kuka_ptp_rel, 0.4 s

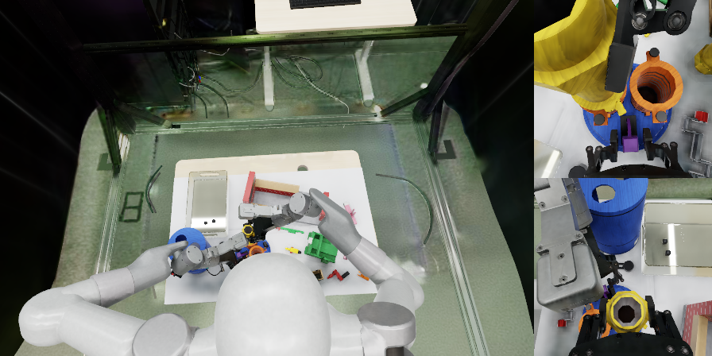R joints 29 25 -44 -103 -2 41 67, 339 69 185, -5 70 -71, 100 7 0, 44. L joints -60 64 109 -114 -49 19 -6, 290 113 62, 21 -55 -81, -93 -37 0, 30. Camera 30 4 1229, 43 -1 -90, -6 -100 -2

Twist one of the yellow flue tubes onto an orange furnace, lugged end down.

R: GRIP(0.0)
L: PTP_REL {A1 0.08, A2 -0.08, A3 0.08, A4 0.10, A5 0.04, A6 -0.10, A7 0.07}
L: GRIP(25.3)
